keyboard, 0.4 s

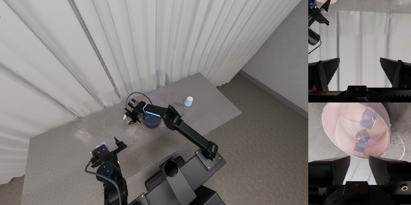R -219 819 319, -59 78 -22, 72 38 -59, 35. L -251 578 96, -49 34 80, -85 0 -52, 85. Camera 884, 0 85 52, 100 0 0

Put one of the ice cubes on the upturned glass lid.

R> a10 f19 s1 x2
